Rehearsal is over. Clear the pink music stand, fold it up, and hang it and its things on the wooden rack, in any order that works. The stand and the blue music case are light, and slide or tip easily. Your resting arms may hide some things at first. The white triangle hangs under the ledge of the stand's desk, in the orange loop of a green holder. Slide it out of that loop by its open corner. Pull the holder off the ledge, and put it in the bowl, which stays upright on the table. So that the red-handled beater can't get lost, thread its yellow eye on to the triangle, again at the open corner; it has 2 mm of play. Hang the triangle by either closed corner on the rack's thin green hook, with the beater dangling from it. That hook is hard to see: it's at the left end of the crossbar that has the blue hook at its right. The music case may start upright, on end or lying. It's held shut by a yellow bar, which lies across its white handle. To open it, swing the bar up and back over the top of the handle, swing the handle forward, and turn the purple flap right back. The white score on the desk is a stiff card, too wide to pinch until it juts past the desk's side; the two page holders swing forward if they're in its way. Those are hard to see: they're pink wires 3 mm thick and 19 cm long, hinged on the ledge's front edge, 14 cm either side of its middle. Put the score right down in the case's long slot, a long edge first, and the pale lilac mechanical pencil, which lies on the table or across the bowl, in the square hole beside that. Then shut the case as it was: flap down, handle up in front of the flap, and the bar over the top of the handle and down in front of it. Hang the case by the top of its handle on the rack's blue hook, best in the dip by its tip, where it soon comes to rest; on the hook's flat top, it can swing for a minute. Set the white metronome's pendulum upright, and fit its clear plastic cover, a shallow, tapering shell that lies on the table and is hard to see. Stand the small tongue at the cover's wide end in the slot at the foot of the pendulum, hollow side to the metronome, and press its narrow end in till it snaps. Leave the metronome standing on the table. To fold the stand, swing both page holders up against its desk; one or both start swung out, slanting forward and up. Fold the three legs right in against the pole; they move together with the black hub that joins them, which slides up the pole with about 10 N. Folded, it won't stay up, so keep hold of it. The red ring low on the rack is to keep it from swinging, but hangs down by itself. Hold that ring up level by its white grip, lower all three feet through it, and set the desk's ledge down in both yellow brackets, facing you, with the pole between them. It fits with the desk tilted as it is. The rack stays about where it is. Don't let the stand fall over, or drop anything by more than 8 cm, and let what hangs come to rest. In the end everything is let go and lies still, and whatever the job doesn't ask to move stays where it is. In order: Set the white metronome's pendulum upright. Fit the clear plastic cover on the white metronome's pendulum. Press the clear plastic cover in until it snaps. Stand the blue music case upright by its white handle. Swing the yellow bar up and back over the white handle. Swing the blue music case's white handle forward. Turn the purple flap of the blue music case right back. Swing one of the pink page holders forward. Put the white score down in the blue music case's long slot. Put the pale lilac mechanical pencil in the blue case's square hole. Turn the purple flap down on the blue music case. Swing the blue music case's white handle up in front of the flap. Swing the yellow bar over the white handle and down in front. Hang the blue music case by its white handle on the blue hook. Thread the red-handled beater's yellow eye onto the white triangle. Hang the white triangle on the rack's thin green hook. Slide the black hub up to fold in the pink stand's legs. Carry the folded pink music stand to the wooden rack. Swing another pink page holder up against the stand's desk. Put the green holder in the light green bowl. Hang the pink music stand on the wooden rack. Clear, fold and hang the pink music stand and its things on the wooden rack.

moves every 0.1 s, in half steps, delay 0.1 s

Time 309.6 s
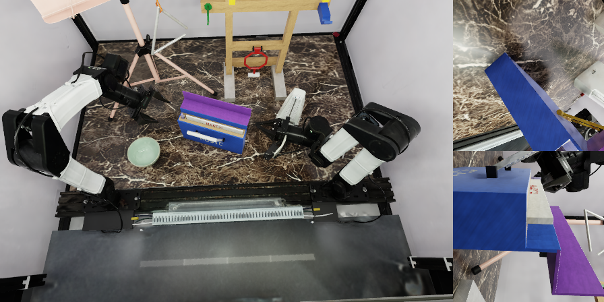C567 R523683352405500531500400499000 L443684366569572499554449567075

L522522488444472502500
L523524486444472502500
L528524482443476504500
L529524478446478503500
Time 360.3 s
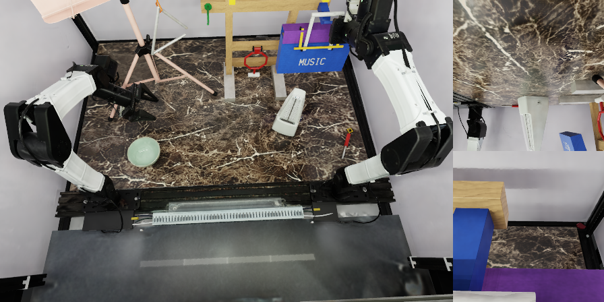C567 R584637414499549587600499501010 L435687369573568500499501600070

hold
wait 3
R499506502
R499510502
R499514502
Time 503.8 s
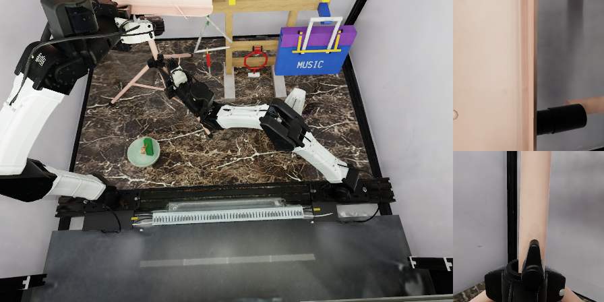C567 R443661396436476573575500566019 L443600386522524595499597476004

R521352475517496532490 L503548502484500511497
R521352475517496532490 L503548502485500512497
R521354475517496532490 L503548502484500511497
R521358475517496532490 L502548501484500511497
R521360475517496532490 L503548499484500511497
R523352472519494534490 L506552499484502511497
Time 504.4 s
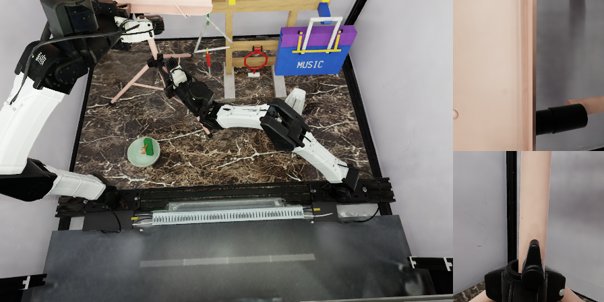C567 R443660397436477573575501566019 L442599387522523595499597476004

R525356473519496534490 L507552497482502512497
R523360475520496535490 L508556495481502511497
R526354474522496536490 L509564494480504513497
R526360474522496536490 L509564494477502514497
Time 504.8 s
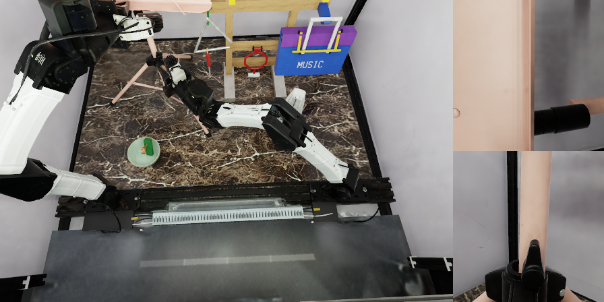C567 R443658396436478573575501566019 L442598387521522595500598478004

R527352472523496539490 L510570495477504514497
R527354472523496539490 L510570495477502514497
R529356474523496539490 L509568494477502514497
R530360472523496539490 L509570497477502514497
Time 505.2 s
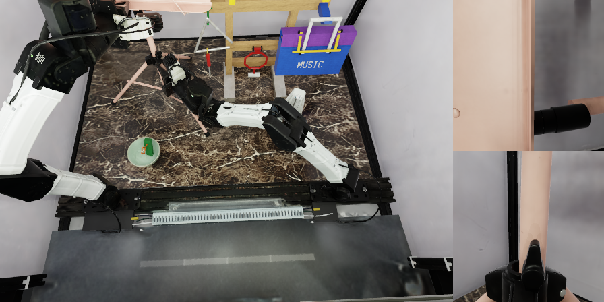C567 R443657396436477573575501566019 L442598387521521595499598478004

R530362472524496537490 L509570497477502514497
R530362472524496537490 L509570494477502514497
R530362472524496537490 L509570494477502514497
R531352470524496540490 L509574497474502514497
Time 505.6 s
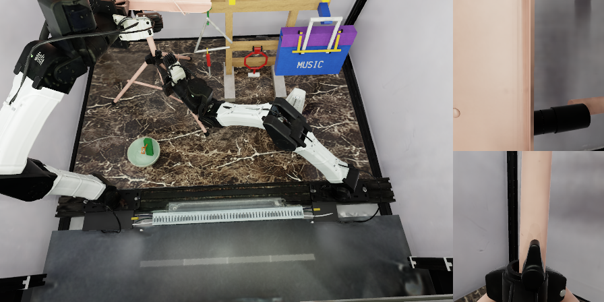C567 R443656396436477573575501566019 L442598387521521595499598478004

R530354472523496539490 L509576497474502514497
R527364472520496535490 L509576497474502514497
R525382476517496532490 L508572495475502513497
R523406479512496529490 L507570497477500514497
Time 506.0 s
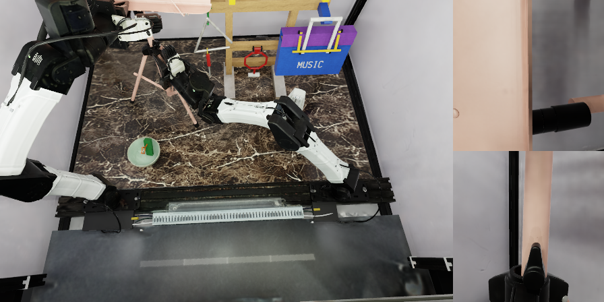C567 R444642395438469572575502566018 L442598386523522595499597478004

R514432483510494521490 L505566496480500513497
R506454483509492515490 L501564498480500516497
R500462481509490513490 L498558496481498514497
R499460480507490512490 L495552497483498515497
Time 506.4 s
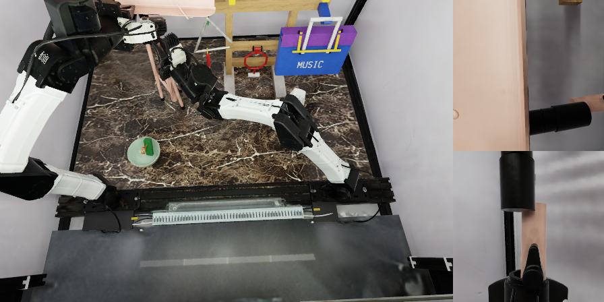C567 R447632395441464572576505565018 L444601387524525594499597475004

R499456480507490512490 L495552497483498515497
R500454478509490513490 L495552497483498515497
R500452478509490513490 L495552497483498515497
R498454477509488513490 L495552497483496515497
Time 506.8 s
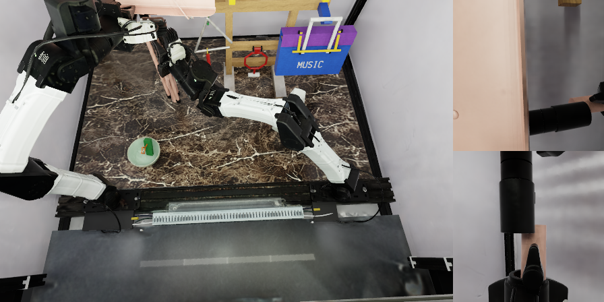C567 R447629395441464573576505564018 L444601387525525594499597474004

R498458477509488513490 L495552497483496515497
R498462477509488513490 L495554497483498515497
R499464476510488514490 L497556498483498515497
R501464477510488514490 L498558496483498515497
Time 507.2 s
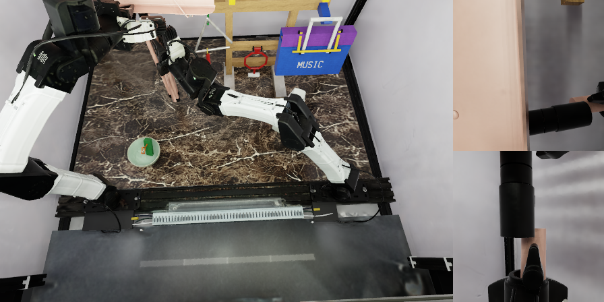C567 R447628395441465573576505564018 L444600387524524594499597475004

R501466477509488515490 L498558496483498515497
R500466478509488515490 L497558498483498515497
R500468478509488515490 L497560498480498516497
R500468478509490515490 L498560499480498516497
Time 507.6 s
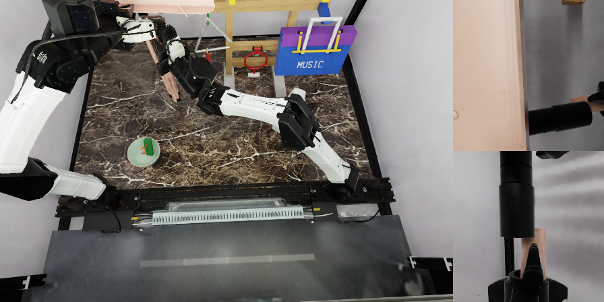C567 R447627395441466573576504564018 L444600387524524594499597475004

R501468479509490515490 L498560499480498516497
R501468479509490515490 L499560497480498516497
R503466481511492516490 L499558497483500515497
R505466482511492516490 L499556497483500515497
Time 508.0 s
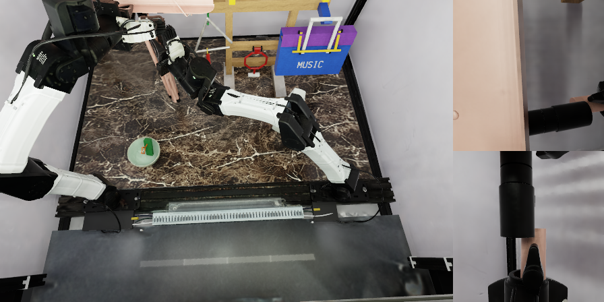C567 R446628394440466572576505565018 L443600387523525594500597475004

R507464481511494516490 L501556498483500515497
R507464481511494516490 L501558498483500515497
R506466483511494516490 L501558498483500515497
R507466481511494516490 L501558498483500515497
R509466482511494516490 L503558499483500515497
R509466482511494516490 L503558499483500515497
R508466484511494516490 L503558499483500515497
R508466484511494516490 L503558499483500515497
R506476487510496514490 L501552498484500514497
R505486492507496512490 L500546496487500513497
R505496496506498509490 L502542494487502513497
R504508500503498507490 L501536491488502511497
R502518504502500504490 L499532490489502510497
R502528508500500500490 L500526488492502509497
R500538514498502499490 L500520486493502507497
R500550519496502495490 L498514484494502506497
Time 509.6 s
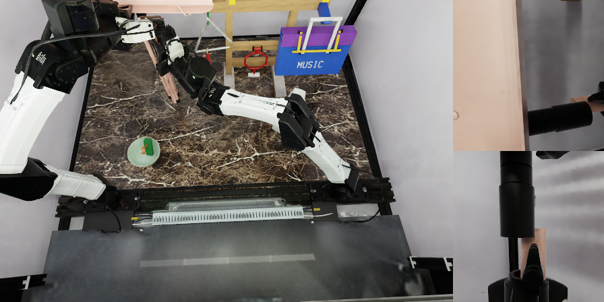C567 R446628394439467572575505566018 L443600387523525594500597475004

R501548517 L500516486494502506540
R501548517 L501514484494504506540
R503550521498506496490 L501510487495504504540
R502564527497510493490 L501498491500500500519
R502568527498512492490 L500498493501500498515
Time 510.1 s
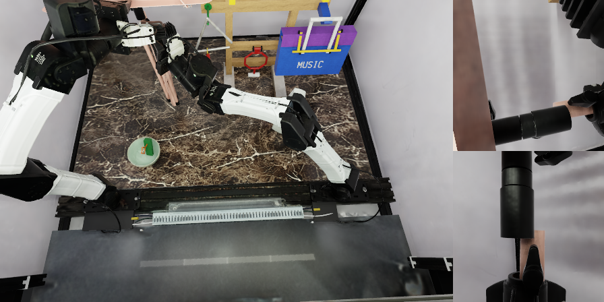C567 R446625393437466569572507569017 L443603385524529593496596471049

R502568527498512492490 L500492496504498498507
R500568526498512492490 L499488497505498496500
R500566526498512492490 L499488497505498496500
R500566526498510492490 L499488497505500496500
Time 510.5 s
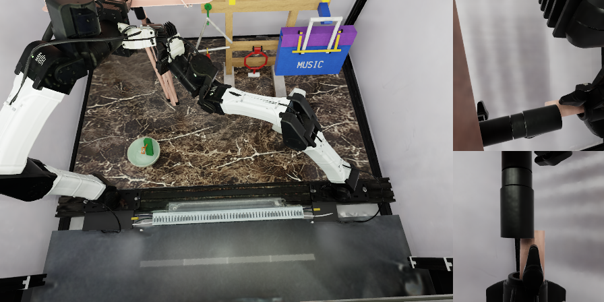C567 R446625393437465569572507569017 L443604385524531592495595470060

R500560522497510493490 L498490499
R498550518496508495490 L498490499505498496500
R496540514497506498490 L498486499505498496500
R495532511496504500490 L498486499504500498500
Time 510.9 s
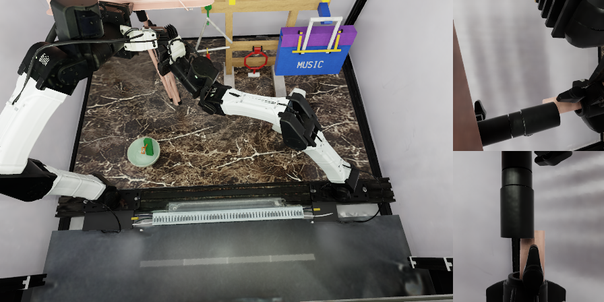C567 R447627394437465570573505568017 L443606385523532592494595469060

R496528509 L493482488
R496524507497504501490 L487480475501500498500
R497520505498502503490 L480476461
R496514502 L474474448498498499500
R499510502498500506490 L466470435497498501500
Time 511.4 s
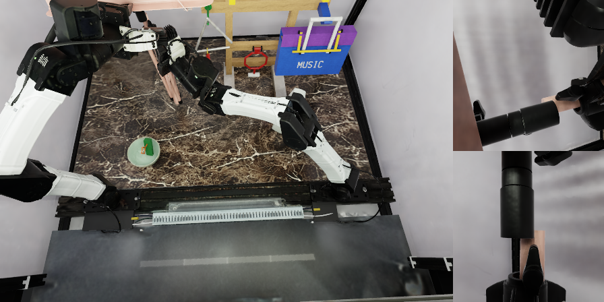C567 R446627393437465569573503568017 L443606384522532592493595468060

R501506506496502509490 L462468430
R508510517495506508490 L467470441
R513510525492508509490 L466472445497496498500
R517510532490512508490 L469474452
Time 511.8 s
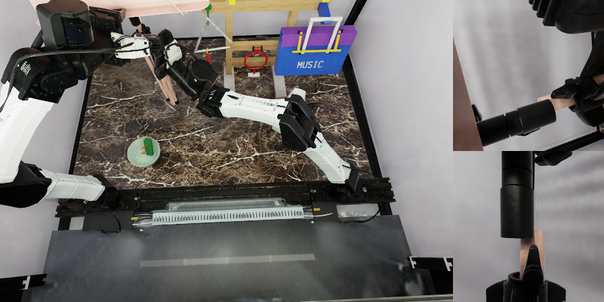C567 R444625388433461563569501573017 L440604377521534592491594467060

R521510537489512510490 L473474454
R520512539487514509490 L476478460
R521508537489514510490 L477480466
R523502539488514511490 L480480473
